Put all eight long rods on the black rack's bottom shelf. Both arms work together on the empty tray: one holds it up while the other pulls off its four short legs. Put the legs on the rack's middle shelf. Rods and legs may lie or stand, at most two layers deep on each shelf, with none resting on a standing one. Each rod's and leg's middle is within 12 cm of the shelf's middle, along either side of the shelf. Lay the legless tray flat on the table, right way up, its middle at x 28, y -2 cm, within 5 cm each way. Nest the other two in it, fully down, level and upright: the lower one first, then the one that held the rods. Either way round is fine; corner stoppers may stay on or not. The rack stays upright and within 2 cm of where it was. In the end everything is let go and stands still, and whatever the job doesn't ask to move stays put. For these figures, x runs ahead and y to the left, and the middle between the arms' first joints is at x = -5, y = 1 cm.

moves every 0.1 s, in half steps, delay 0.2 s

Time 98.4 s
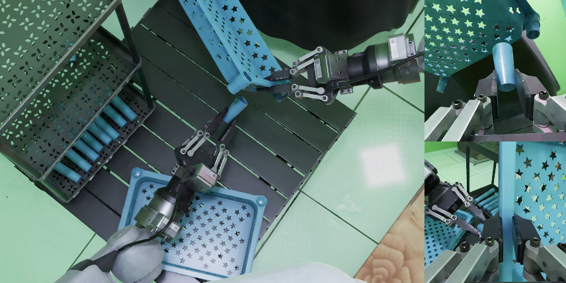C577 R519756329407537495488485598012e639679279 L501773324542500591587530460018e408742197

L394418480482458473490
L393418482482458473490
L390426494481460475490
L386432505483460477490
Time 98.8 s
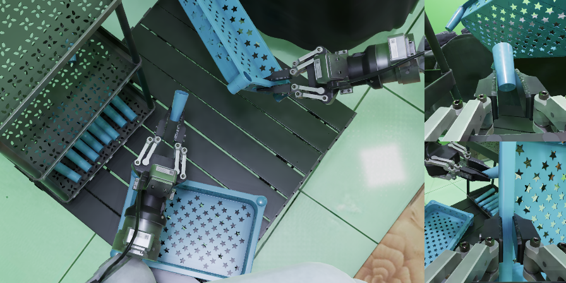C577 R519756329407537495488485598012e639679279 L478760321512509599599509487018e403735187

L381450531483462486490
L383468548482466491490
L383480564484470496490e516528527
L386486571486472497490e523540541
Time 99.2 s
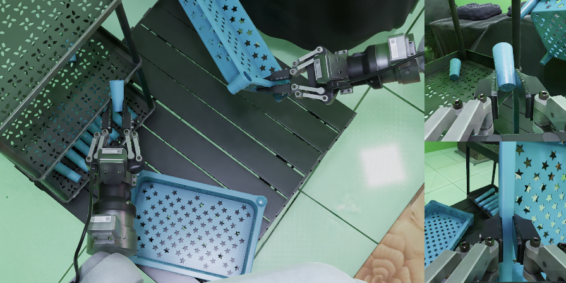C577 R519756329407537495488485598012e639679279 L456755326490523597599500511018e403734186

L403518567479474495490
L423540562475478494490
L458550545477486494490
L475554533479492495490
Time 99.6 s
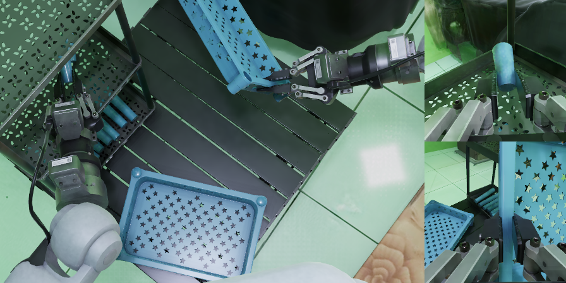C577 R519756329407537495488485598012e639679279 L438759338475539588596499528018e406740194

L493544521483496494490e496506542
L494528515489498495490e485494535
L500508510
L499502504
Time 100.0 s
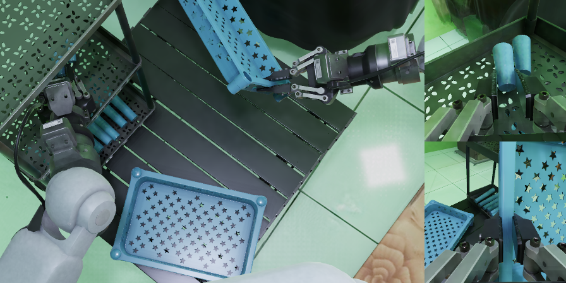C577 R519756329407537495488485598012e639679279 L434768342473551582595499532018e409744202

hold
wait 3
R507498489 L502500500500500502515
R513498479 L502498499500500500515
R524496461500498500490 L504472493510502502513
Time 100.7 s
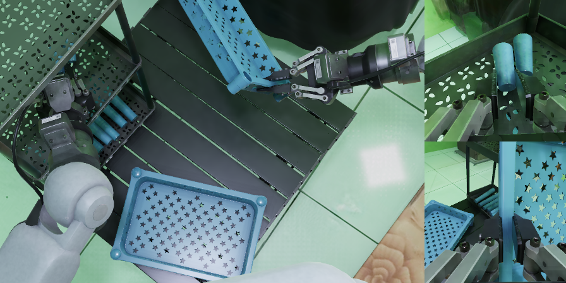C577 R519756329407537495488485598012e640678278 L434769342473551581595500531019e407743202

R529494449500496500490 L507448487519504505500e468470480
R536492439498494500490 L536426463531512508500e459454457
R537492431499492498490 L565414444539518509500
R538492427497488497490 L605450425530526505508
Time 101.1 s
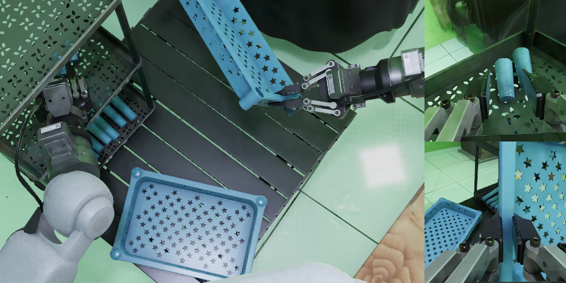C577 R526755320408538492486486598012e644678270 L435758340473538589596500529031e404739198

R535490424495482497490 L624486421520532503508
R529490431495478495490 L625504417518540502510
R523490440494476492490 L615508415519546505506
R513492454495476495490 L579516422516550510505
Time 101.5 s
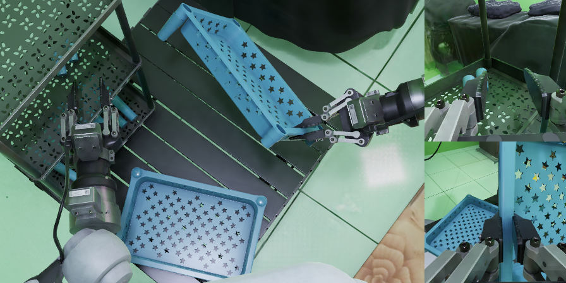C577 R534754303412541477471491595012e647677263 L460749324497515599600500503041e395726188

R507492465495478495490 L546524431513554514500
R504496476497482495490 L515520448513548515500
R501496486497486497490 L502520459511540515500
R502498490497490497490 L498514475507530512500
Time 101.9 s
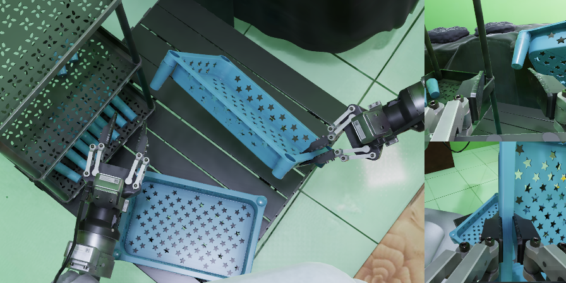C577 R536753297417543464458495591012e647677264 L469751312528506596595508471044e387711186

R501498494499494498490 L496512483506522510500
L498502493505510503500
L496502499
hold
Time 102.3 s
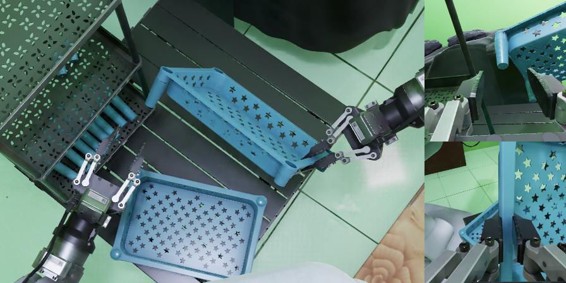C577 R536753295420544460454497589012e646677266 L469754308543504590589515457044e382701188

hold
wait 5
L510500519
L520500538
L526500556
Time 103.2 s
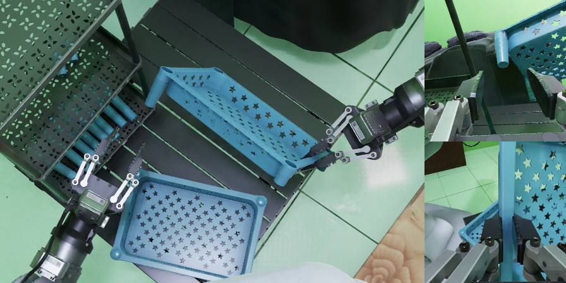C577 R536753295420544460454497589012e646677266 L471754310543504590589515457044e384705188

L528500564
L523498559
L519498548
L515502532
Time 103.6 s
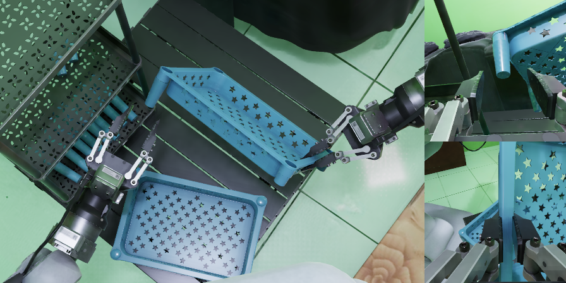C577 R536753295420544460454497589012e646677266 L476754321543503590589515457044e387715190

L511502523
L503504511498498500460
L501502502498498500460
L500502498498500500466
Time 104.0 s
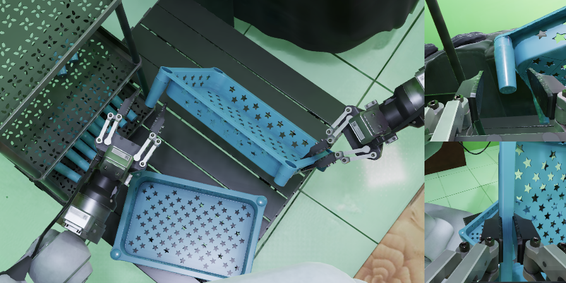C577 R536753295420544460454497589012e646677266 L477754325543503590589515457026e390720192

L502500499498500500482
L502500499500500500482
L500500498500500500482
L499502496
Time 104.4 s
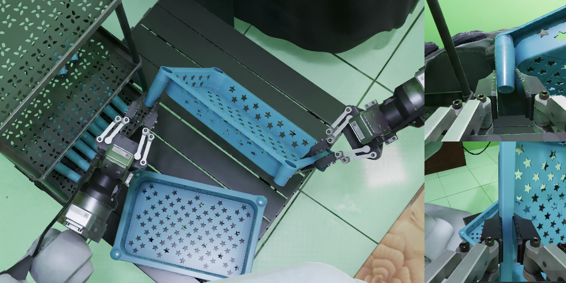C577 R536753295420544460454497589012e646677266 L477754325542504590589515458018e390721192

L498504491498498500490
L497508487497496497490
L494512484497494497490
L493514480495492497490
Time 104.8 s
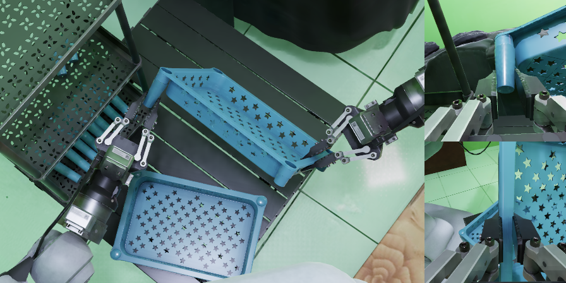C577 R536753295420544460454497589012e646677266 L477755325541504591590514459018e390720192

L493516478495490497490
L492516473493490496490
L491520471493488494490
L491520469493490494490
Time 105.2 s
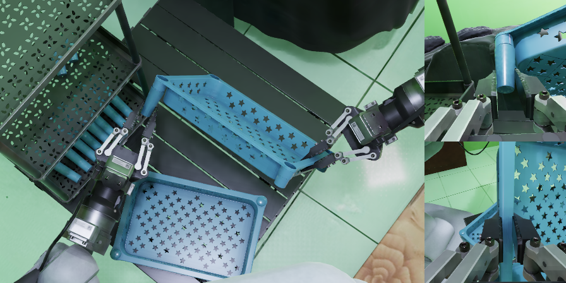C577 R536753295420544459453497588012e646677266 L475757320534506594593510465018e390720188

L494520468493490494490
L495518468497494497490
L497518468
L496514481
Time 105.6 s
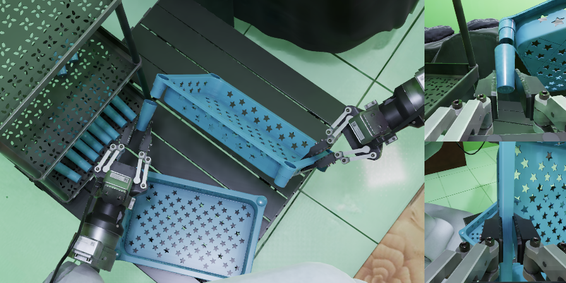C577 R536753295420544460454497589012e646677266 L474760315529507595595506470018e391719186

L496510493
L499504498
L499504498
hold
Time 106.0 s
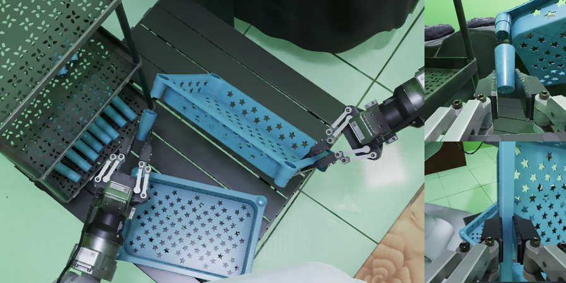C577 R536753295420544460454497589012e646677266 L472762313528508596596506472018e392719184

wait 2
L489488503496490499490
L479472511493478496490
L463450524492462492490
L447440532490450489490
L422450543486448488490
L401462552484450490490
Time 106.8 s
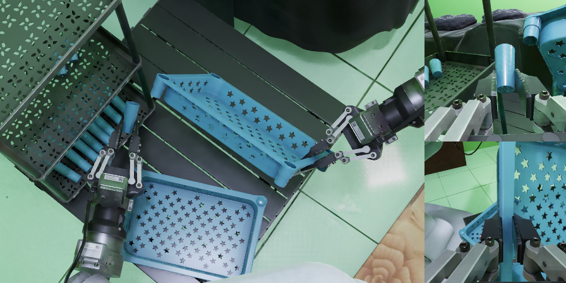C577 R536753295420544460454497589012e646677266 L464756317504515599600503496018e395723184

L384476560485456494490
L384484562485460494490
L399516558479466495490
L421538553475474492490
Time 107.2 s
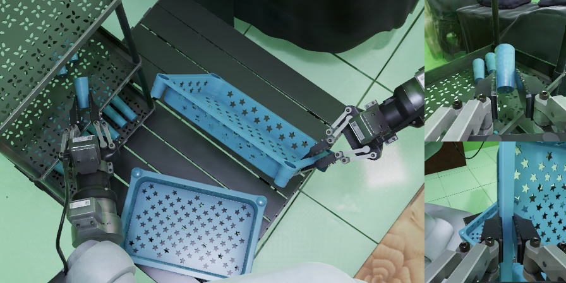C577 R536753295420544460454497589012e646677266 L440755328471532590595499530018e404736189

L451552540477484492490
L470552532481490493490
L487544519485494492490
L492528515489496495490
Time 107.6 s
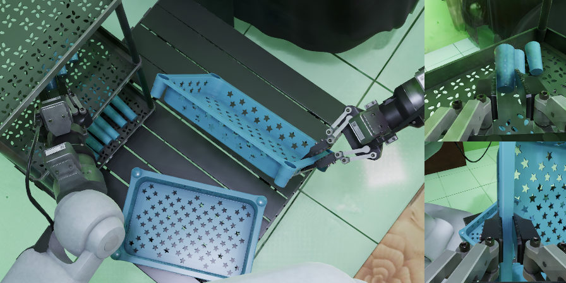C577 R536753295420544460454497589012e646677266 L431766335465548580592500540018e409743197

L498512508495500497490e494498517
L499500506e489494510
L498498501
hold
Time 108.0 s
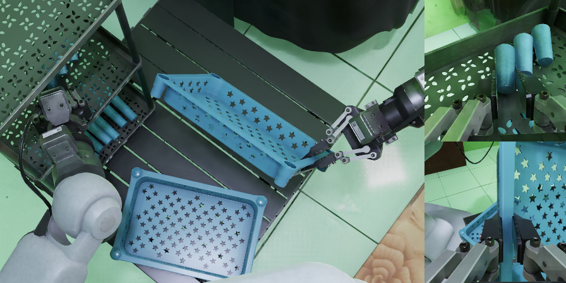C577 R536753295420544460454497589012e646677266 L430769336465551578591500541018e410745200

hold
L502498500500500500514
L502498499500500500514
L504472493509502504512
L509448488517504508505e475476484
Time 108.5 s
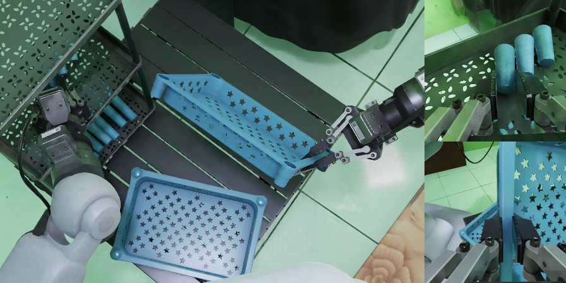C577 R536753295420544460454497589012e646677266 L430769336465551578591500541027e408743199

L541428467528514511500e462458460
L567414453538522511500
L610452438529534507508
L629484437519542505508
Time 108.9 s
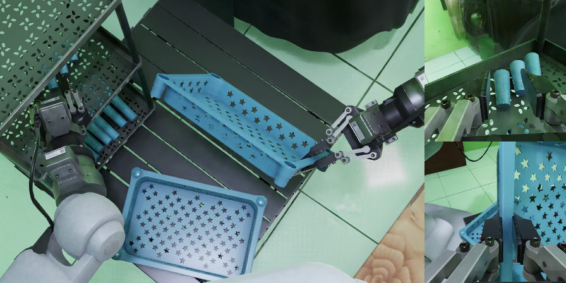C577 R536753295420544460454497589012e646677266 L436754332468530590594499534031e403737194

L636516439516546504510
L633530444516546504506
L615574460513544507505
L599604475510542509500
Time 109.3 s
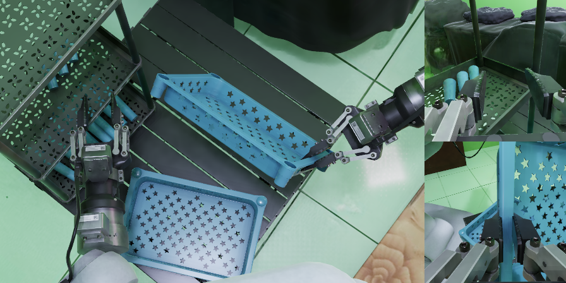C577 R536753295420544460454497589012e646677266 L466753320501512599600500499043e399730186

L579628490507538512500
L570628501508536510500
L554616505508530510500
L546602505506526510500
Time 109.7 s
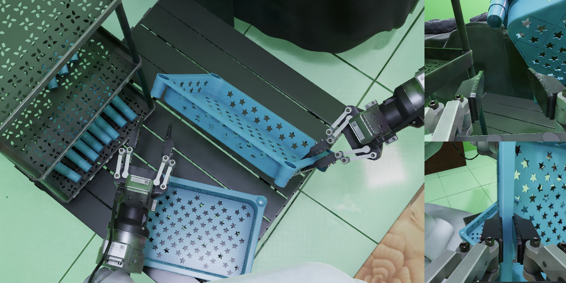C577 R536753295420544460454497589012e646677266 L481772317526506596596506474044e400732188

L536574505504520507500
L523554506503514505500
L511526505501506502500
L503510503
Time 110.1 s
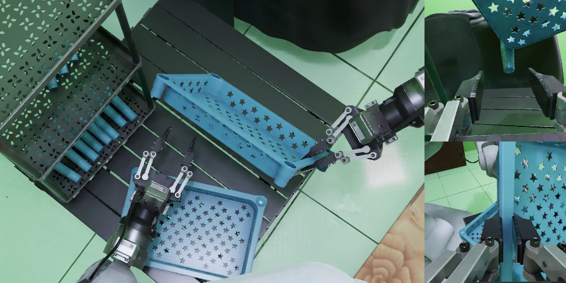C577 R536753295420544460454497589012e646677266 L489788317540505592591512460044e404738193

hold
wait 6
L509500521
L517502539
L526498556
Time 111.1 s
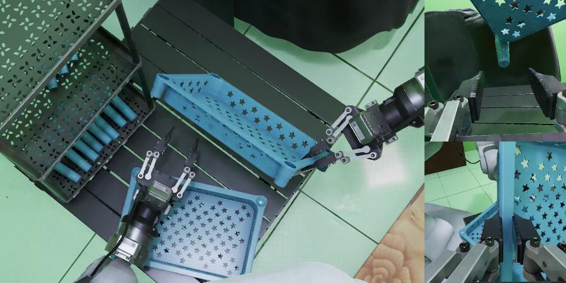C577 R536753295420544460454497589012e646677266 L490789319540505592591512460044e406740195

L526502562
L525500558
L519502548
L513502532
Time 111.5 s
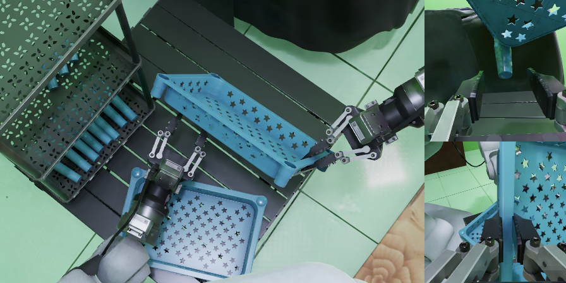C577 R536753295420544460454497589012e646677266 L495789330540504592591512460044e410745201

L509502523
L504502509500500500460
L503502503500500500460
L500502500500502500466
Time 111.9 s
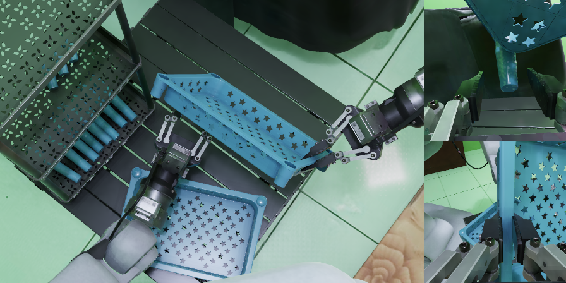C577 R536753295420544460454497589012e646677266 L497790335540504592591512460026e412748204

L500500500500500500482
L500500500500500500482
L498500500500500500482
L497502495498498500490
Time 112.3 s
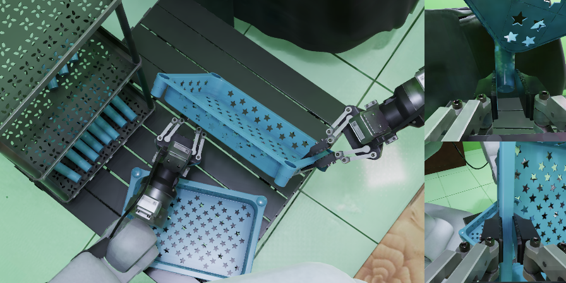C577 R536753295420544460454497589012e646677266 L497790335540504592591513460018e413748204

L496504491
L495508486496496499490
L492510484494494499490
L491514477492492498490
L490516473493490496490
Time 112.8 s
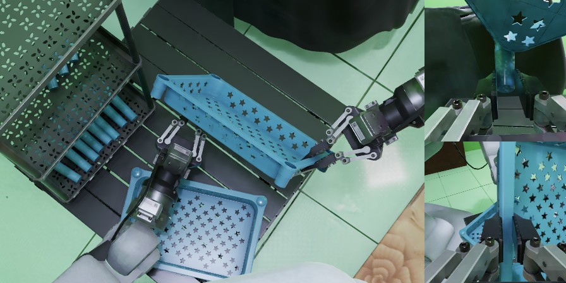C577 R536753295420544459454497589012e646677266 L497791333537506593592511463018e413748202

L491514471493492496490
L491514469493492496490
L489514470496496499490
L491516471
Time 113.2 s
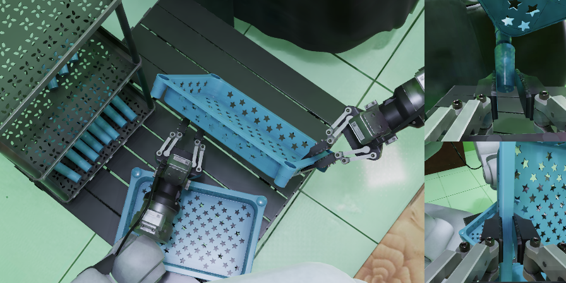C577 R536753295420544460454497589012e646677266 L495793328532510594594508467018e413747199

L492510482
L496506491
L497502497
L497500497
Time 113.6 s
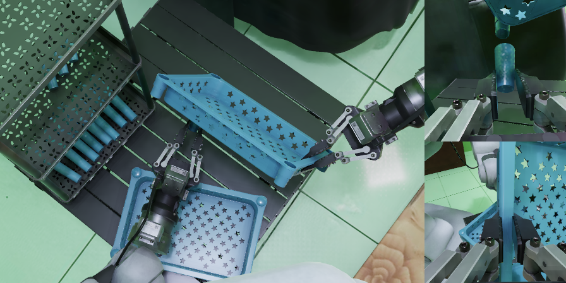C577 R536753295420544460454497589012e646677266 L494795325532510594594508468018e413746196

hold
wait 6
L484476496499494498490
L469450492499488498490
L452412486499482496490
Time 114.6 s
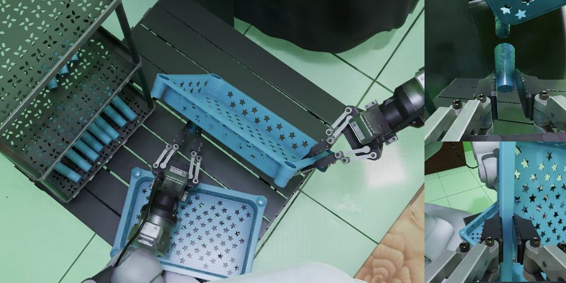C577 R536753295420544460454497589012e646677266 L492794324530511595595507469018e411745195

L441388481498478493490
L435374478498478493490
L435370478499476494490
L426376482498472493490
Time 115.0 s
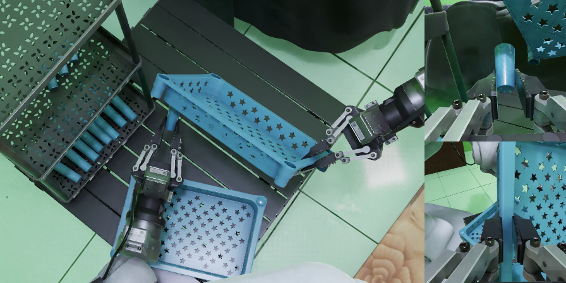C577 R536753295420544460454497589012e646677266 L480776321516513598599504484018e405738189

L419384486496470493490
L395412501491462494490
L377442515487456493490
L370472528485452494490
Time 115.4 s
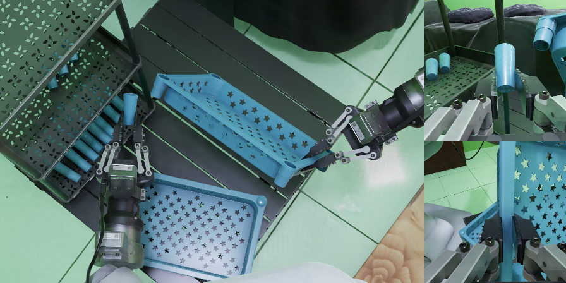C577 R536753295420544460454497589012e646677266 L461755319493518598600500507018e401732185

L368486536485450494490
L385516540479456493490
L401538542476464490490
L438554536476478488490
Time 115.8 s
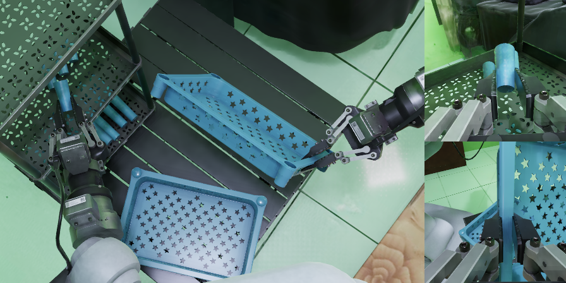C577 R536753295420544460454497589012e646677266 L434757325461536585591499542018e407739189

L464556530478488488490e539540534
L483548519483494492490e529528524
L488532514491494496490
L494516507
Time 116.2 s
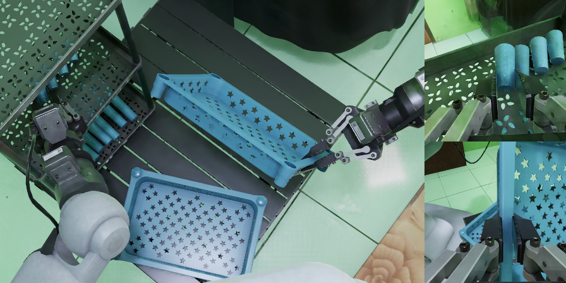C577 R536753295420544460454497589012e646677266 L427767330457550575587500550018e413746195

L499506506
hold
hold
hold
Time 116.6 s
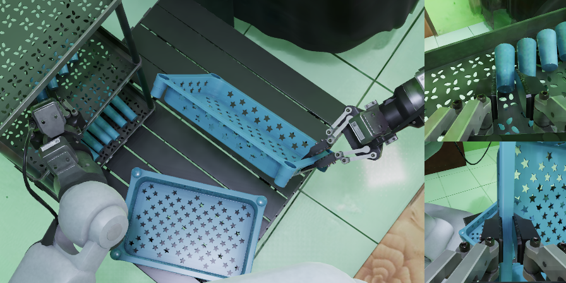C577 R536753295420544460454497589012e646677265 L426768331456551574586500551018e414747196

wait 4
R513514499505500497490 L500500498500502500514
R523526499510500494490 L500500498500502500514
R540542497515504491490 L502476490507502504512
R549556491517504488490 L507452487515502508505
R556568489520506484490 L539428475526514512500
R554574489525506483490 L564414464535524515500
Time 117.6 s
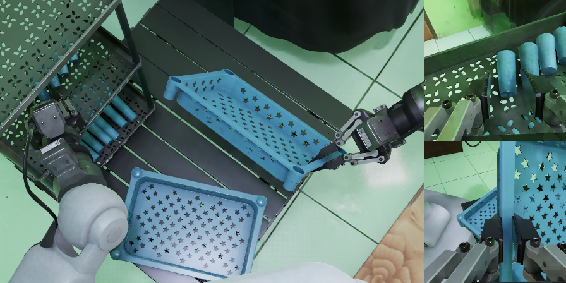C577 R544761296423554466454490588012e648677260 L427764330455546577587500550031e412745193

R552578488527506482490 L605448458528538511505
R548580487527506482490 L630482458521548507505
R543582486527506482490 L635510455514552503508
R541586485527506482490 L629524451508550502505
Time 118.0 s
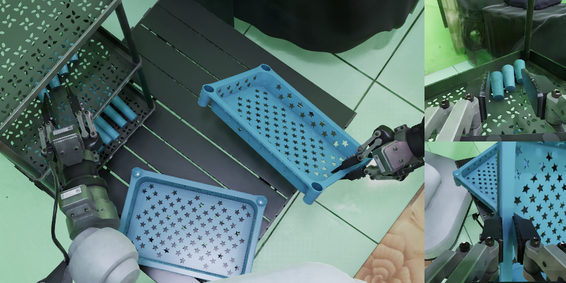C577 R557780296432571485456476587012e651677248 L448751323478521595597498523036e403734185

R535588484528506480490 L591566446489542502505
R531588483528506480490 L554606441475532502500
R525588481527506482490 L512622441465522502500
R523590481528506480490 L492628440459516500500
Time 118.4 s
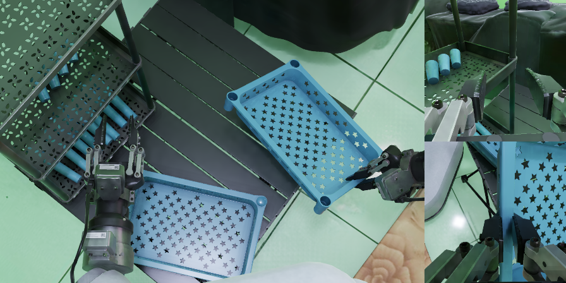C577 R565798296443582506455463582012e652676244 L465765312504530595600498496041e395722182

R519582480523504481490 L481622436460514503500
R513572479520504484490 L478618431460512503500
R514560483517504488490 L479614427461512501500
R512552478513502489490 L479608425463512501500
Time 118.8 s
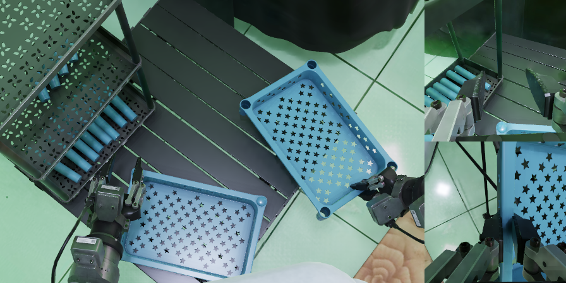C577 R570813296455586524453454576012e651677249 L463790299513556582599495487041e389713182

R510540486508502492490 L478594431467510502500
R507530487505500495490 L482580440471510501500
R506516491 L486556455479508501500
R504508491 L487540468485504503500
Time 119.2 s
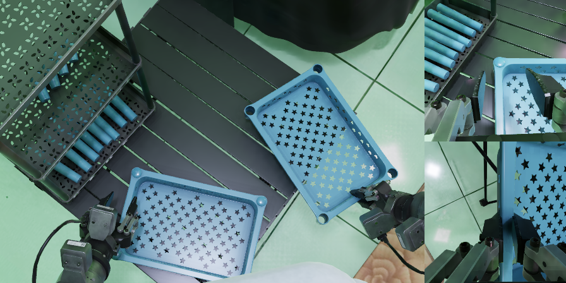C577 R571820295459586531452451573012e649678255 L460806287519572567598492482041e386708183

R501502496 L494520484491502502500
L497506495
hold
R501502496
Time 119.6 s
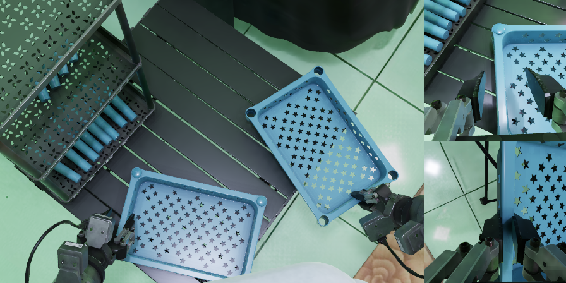C577 R571821294459586530452452573012e649679256 L458811283519576562598492481041e386707184

R501502496
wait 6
L502520507
L505542514
L503558513
L501562513
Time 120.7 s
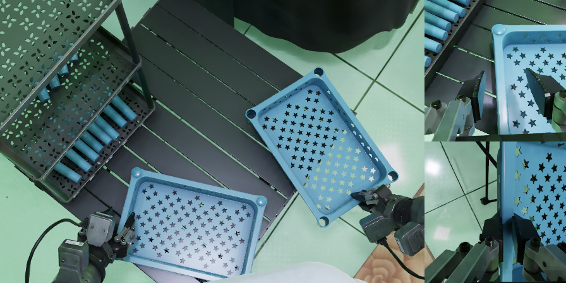C577 R571821294459586530452452573012e649679257 L459815284519576562598491480041e387710184

L498554508
L499546504
L500534502
L502526500
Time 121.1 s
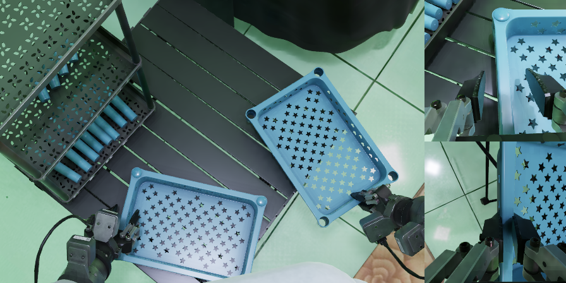C577 R571821294459586530452452573012e649679257 L459825286519576562598492480041e391718184

L500514500502500500460
L500506500500500498460
L500502498500500498469
L500502500500500500488
